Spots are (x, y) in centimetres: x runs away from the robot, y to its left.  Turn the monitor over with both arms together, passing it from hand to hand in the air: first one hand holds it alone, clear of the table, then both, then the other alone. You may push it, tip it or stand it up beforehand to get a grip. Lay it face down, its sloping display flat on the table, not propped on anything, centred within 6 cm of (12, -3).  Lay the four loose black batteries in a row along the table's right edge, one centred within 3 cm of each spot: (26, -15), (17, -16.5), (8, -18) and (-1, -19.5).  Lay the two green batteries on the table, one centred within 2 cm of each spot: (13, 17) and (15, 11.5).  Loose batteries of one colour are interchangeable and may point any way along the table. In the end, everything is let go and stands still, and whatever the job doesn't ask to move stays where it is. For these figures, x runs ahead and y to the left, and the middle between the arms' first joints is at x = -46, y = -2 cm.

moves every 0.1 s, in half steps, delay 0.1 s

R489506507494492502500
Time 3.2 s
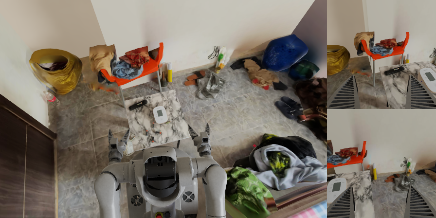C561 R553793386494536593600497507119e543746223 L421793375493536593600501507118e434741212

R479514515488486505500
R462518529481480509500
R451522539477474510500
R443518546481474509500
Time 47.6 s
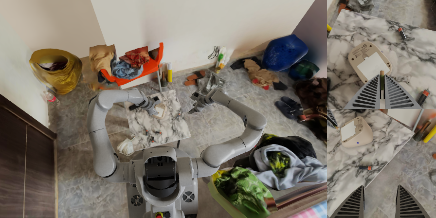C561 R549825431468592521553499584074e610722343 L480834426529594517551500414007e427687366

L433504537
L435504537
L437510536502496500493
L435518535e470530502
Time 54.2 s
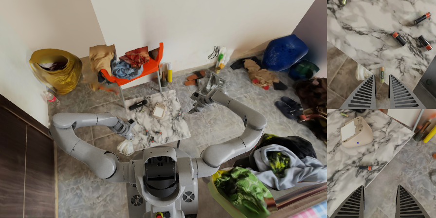C561 R549825431468592521553499584074e610722343 L434841378511599513577499436031e382689342

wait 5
L500514498
L500526500
L500528506
L500516506
L500512504
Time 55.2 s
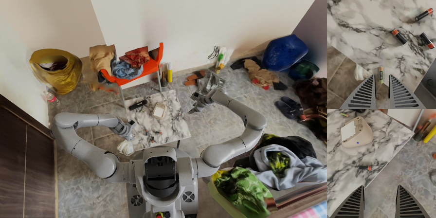C561 R549825431468592521553499584074e610722343 L435845377512599512577499436031e383691344

L499514508
L497514508
L498512506
L500508506
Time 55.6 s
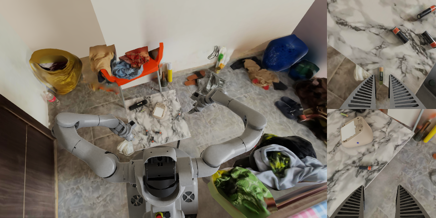C561 R549825431468592521553499584074e610722343 L434848378511599512577499436031e383693345

L502510506502502500493
L502510506502502500493
L500508506502502500492
L499504508
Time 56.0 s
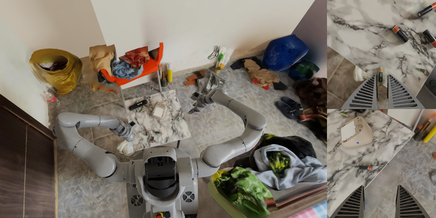C561 R549825431468592521553499584074e610722343 L435850378511599512576499435023e384694346

L500502506
L500500506
L500500506
L500500506
L500500504
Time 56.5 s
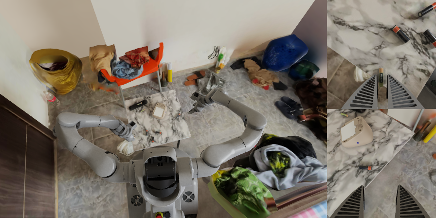C561 R549825431468592521553499584074e610722343 L435850378511599513576500435021e384694346

hold
hold
hold
L498500500500500500478
L498500500500500500478
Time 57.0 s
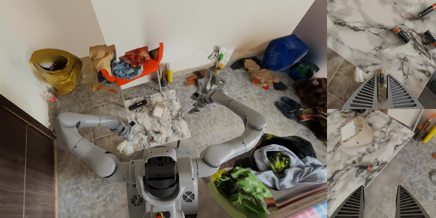C561 R549825431468592521553499584074e610722343 L435850378511598513576500435014e384694346

L498500500500500500493
L500500500500500500493
L498500500500500500493
L498486500
L498470500
L500450500
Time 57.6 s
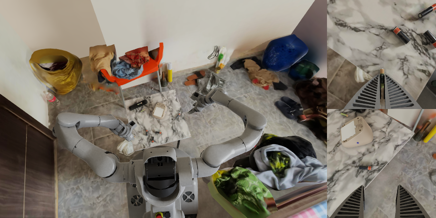C561 R549825431468592521553499584074e610722343 L434849379511598513575500434007e384693345

L502440498
L502460498
L500486498
L500498494
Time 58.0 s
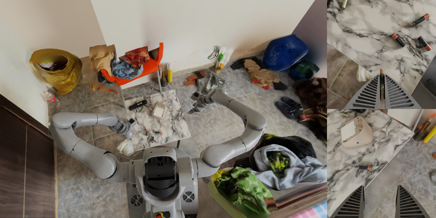C561 R549825431468592521553499584074e610722343 L434840379512598514575500434007e382688342

L500498494
L500498494
L500498494
L500500494
L500500494
L502500494
L500500494
L500500496
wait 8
L501496516
L502494532
L500494554
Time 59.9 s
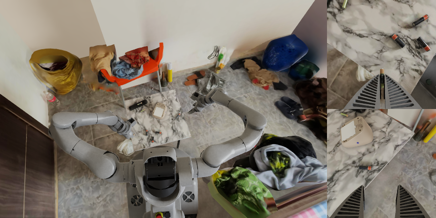C561 R549825431468592521553499584074e610722343 L435839381512598513576499435007e383687342

L499496564
L499500548
L499502546
L500500558
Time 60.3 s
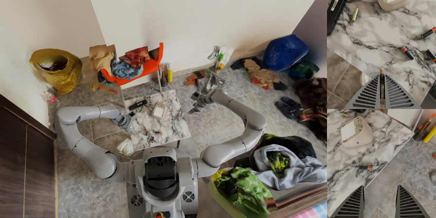C561 R549825431468592521553499584074e610722343 L435838392512598513576500435007e388686347

L499500570
L499502542e515514517
L499504542e515518517
L494508556
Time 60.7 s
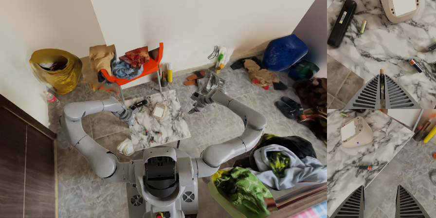C561 R549825431468592521553499584074e610722343 L436837404512598513576499435007e393686352

L497506570
L497504544
L497508544
L497510562
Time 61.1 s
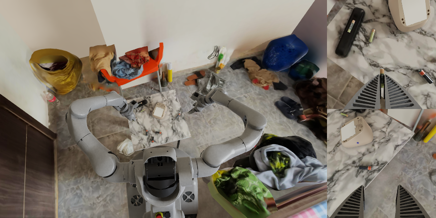C561 R549825431468592521553499584074e610722343 L436837414512598513576499435007e399689357

L499512574
L497510542e523526518
L497518536e521532518
L493530538
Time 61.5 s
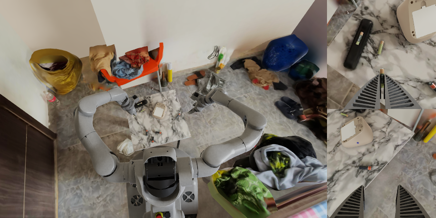C561 R549825431468592521553499584074e610722343 L437838426512598513576499435007e406693361

L497530540
L500518526
L503520518
L501524516
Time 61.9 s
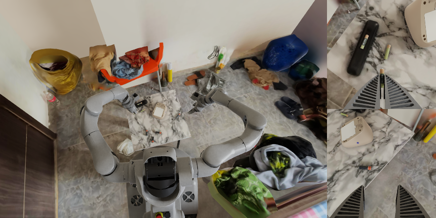C561 R549825431468592521553499584074e610722343 L436842432512598513576499435007e411698365

L501526512
L499522512
L499514508
L500512506
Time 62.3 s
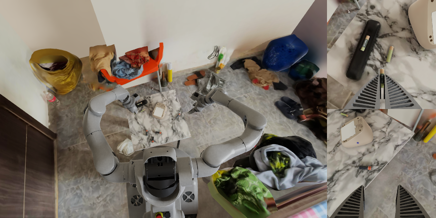C561 R549825431468592521553499584074e610722343 L436846434512599513576499435007e414701366

L500514506
L500514504
L500514504
L498510504
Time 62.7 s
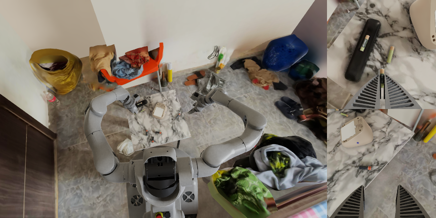C561 R549825431468592521553499584074e610722343 L437848434512598513576499435007e415703367

L498508504
L498508504
L498508504500502502519
L498504502500502502519
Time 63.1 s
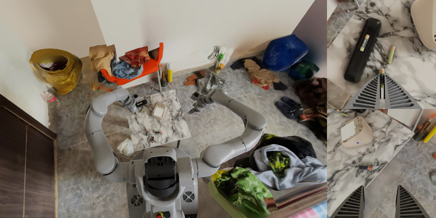C561 R549825431468592521553499584074e610722343 L437849435512598513576499435009e415704367

L498504500500500502515e492506497
L496504500e490506497
L490508495
L490506499
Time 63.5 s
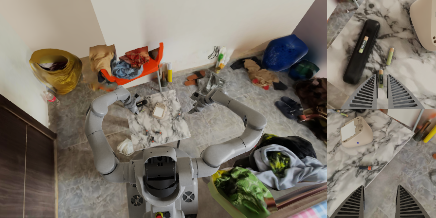C561 R549825431468592521553499584074e610722343 L438849435512599512576499435024e415705367

L494504502
L494504502
L494502502
L494502504
L494502504
L494502502
L496504500
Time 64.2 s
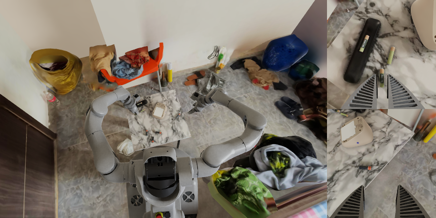C561 R549825431468592521553499584074e610722343 L437849435512599512576499435024e415705367

L496504502
L496502502
L496502502
L496502502
L496502502
L496502502
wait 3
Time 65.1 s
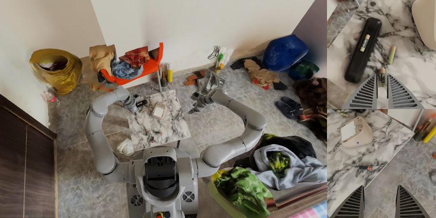C561 R549825431468592521553499584074e610722343 L436850435511599512576500435024e415705367

hold
R485502491500496500500 L500486498
R471506480500492500500 L500472498
R456510469498488498500 L500452498
R447514458498484498500 L502440494
R456512465498488498500 L502450496
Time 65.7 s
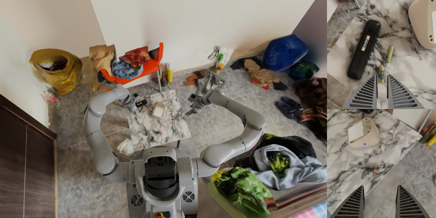C561 R542826427467592519548499588074e609722343 L436844434511599512576500434024e413701366

R460514467500490498500 L503456484
R449516460500490498500 L504456468
R439518451498490500500 L505452464e450466470
R460512465498492500500 L504464478e461480479
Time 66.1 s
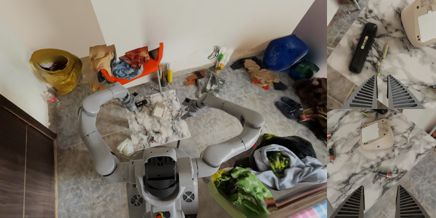C561 R532828420467593517541498591074e608722345 L437835429511599512576500434024e408694363

R462510467498492500500 L497476480
R451512460498490498500 L499472480
R439514453498488498500 L504466478
R460510469498492500500e489516511 L503476486
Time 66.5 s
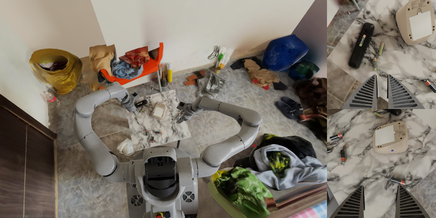C561 R523830413466593514535499594074e607723347 L437830425511599512576500435024e402691359

R460510467498492500500e489520509 L503482492
R453520454498490498500 L503484492
R442518448498488498500 L503482492
R460510465498492500500 L502488494
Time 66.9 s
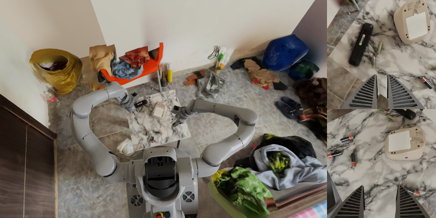C561 R513832406466593512529499596074e604726350 L437826423511599512576500435024e400688357

R460510467498492500500 L504492498
R449512462500490500500 L504496498
R439514451500488498500 L502496498
R460510465498492498500 L502496498
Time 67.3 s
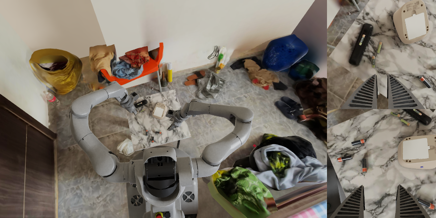C561 R504834399465593509523499597074e600728354 L437826423511599512576500435024e400688357

R460510465498492500500e477522516 L502498498
R449512462498490500500e471528518 L502498498
R442520446496488498500 L502498498
R461514461498492498500 L502498498
